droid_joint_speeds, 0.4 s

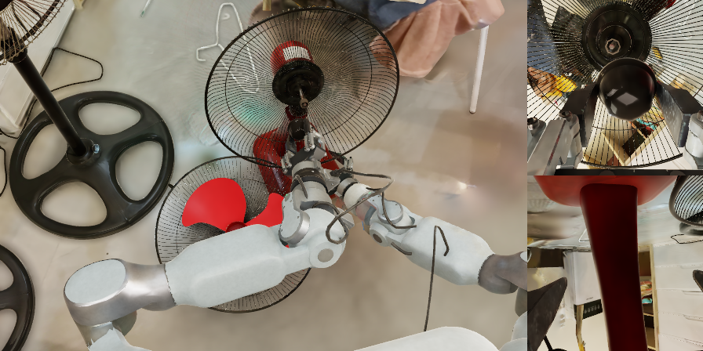R joints -31 53 -40 65 -124 -13 -8, 646 -167 164, 86 35 -38, -37 93 0, 101. L joints -3 -69 57 -107 80 40 73, 583 -87 480, 91 -18 -38, -15 69 -70, 46. Camera 81 118 1433, 40 -10 -91, -25 -97 0

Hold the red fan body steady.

[0.03, 0.15, 0.02, -0.15, 0.00, -0.02, -0.09, 0.00, 0.19, -0.14, -0.21, 0.14, 0.26, -0.18, 0.12, 0.99]
